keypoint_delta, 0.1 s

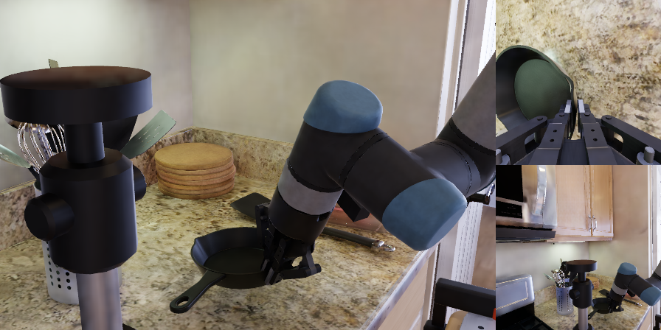R 34 386 692, -25 89 37, 50 45 -74, 6. Camera 465, 0 32 95, 100 0 0

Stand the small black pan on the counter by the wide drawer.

R502528461505500501497495509
